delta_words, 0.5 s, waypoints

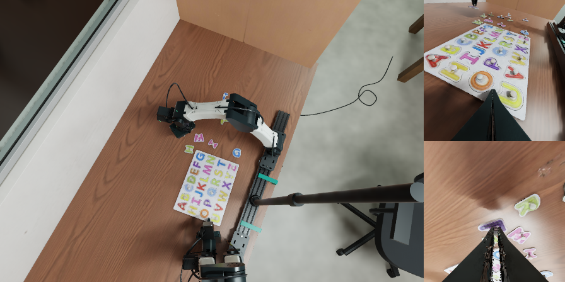R -136 1056 362, -10 100 2, 81 7 58, 8. L -8 1097 -47, 1 47 88, 99 -13 6, 0. Camera 1115, 0 96 29, 100 0 0

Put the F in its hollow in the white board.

R right 20 up 21 near 60 tipaway 3 ccw 40 tipright 1 close 8 L right 3 down 18 near 11 tipnear 7 cw 1 tipright 1
